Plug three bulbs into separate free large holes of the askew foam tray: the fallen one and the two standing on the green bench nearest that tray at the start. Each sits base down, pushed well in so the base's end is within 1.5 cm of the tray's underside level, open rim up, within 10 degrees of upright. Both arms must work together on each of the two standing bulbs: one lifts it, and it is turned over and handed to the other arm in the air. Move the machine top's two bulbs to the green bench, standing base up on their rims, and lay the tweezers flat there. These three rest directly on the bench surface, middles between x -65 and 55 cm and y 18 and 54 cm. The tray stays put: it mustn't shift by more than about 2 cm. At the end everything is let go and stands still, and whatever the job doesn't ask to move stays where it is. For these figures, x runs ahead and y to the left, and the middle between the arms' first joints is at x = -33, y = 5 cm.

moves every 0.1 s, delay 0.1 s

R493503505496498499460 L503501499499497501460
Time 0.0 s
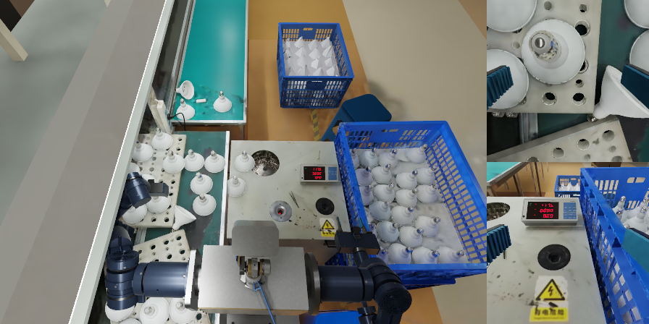C558 R617803362505535594600501494092e612782224 L398795388499597524600501503092e362769346

R484504511493496498460 L506502498497494502460
R470508522486493497465 L511503497494487505469e509484519
R459513531479490496482e555569625 L516505495492481507486e516479525
R451514536475487494494e539561668 L520505494490477509495
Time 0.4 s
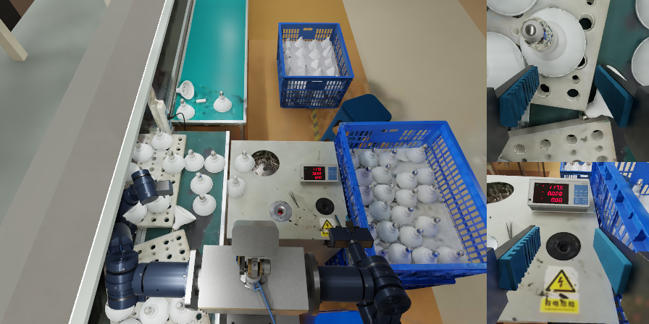C558 R606809370498554584600500502040e620794249 L403797387488598515597508524045e368766352

R450515539473486491500e506535682 L524506493488474510500
R448514541472486491500e482505670 L525506492488474509500e532478525
R450512540473487492500e470480635 L523507492488473510500e530479521
R452512537477488495500 L525506492487473510500
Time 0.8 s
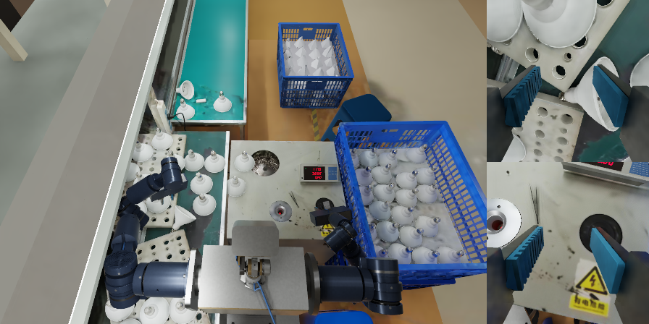C558 R586818385491585552597496523039e622803307 L412800383472595488575530559044e383759362

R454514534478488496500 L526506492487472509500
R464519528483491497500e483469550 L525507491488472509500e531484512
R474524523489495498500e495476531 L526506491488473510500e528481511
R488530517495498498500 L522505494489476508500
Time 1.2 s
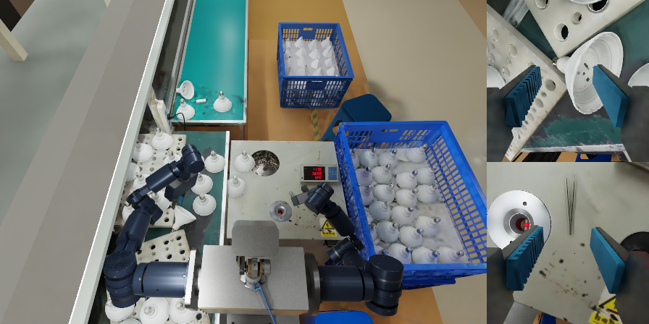C558 R571827397490596526594500535038e613793332 L423803378470585457538552576044e398754367

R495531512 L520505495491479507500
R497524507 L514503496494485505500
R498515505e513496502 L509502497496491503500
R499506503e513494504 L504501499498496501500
